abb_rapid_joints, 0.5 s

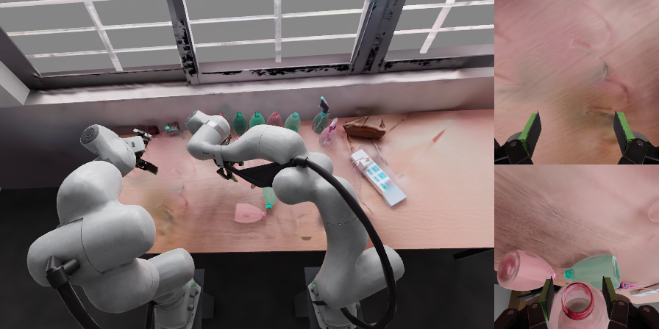R joints 22 54 31 -69 -29 78 2, 459 54 108, -33 -50 -80, 81 -59 3, 62. L joints 24 -10 -3 -146 -20 139 61, 449 433 202, 17 -17 -97, -42 -90 8, 87. Camera -107 8 1219, 49 1 -87, -1 -100 -2
T_ROB_R: MoveAbsJ [22.1,54.0,31.2,-68.9,-28.8,78.1,2.1], vmax, fine, tool0;
T_ROB_R: g_MoveTo 61.5;
T_ROB_L: MoveAbsJ [23.5,-9.9,-3.1,-145.5,-20.2,139.4,60.9], vmax, fine, tool0;
T_ROB_L: g_MoveTo 87.4;

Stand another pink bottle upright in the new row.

T_ROB_R: MoveAbsJ [16.4,47.7,32.7,-76.4,-26.8,85.7,-1.2], vmax, fine, tool0;
T_ROB_R: g_MoveTo 22.1;
T_ROB_L: g_MoveTo 87.6;
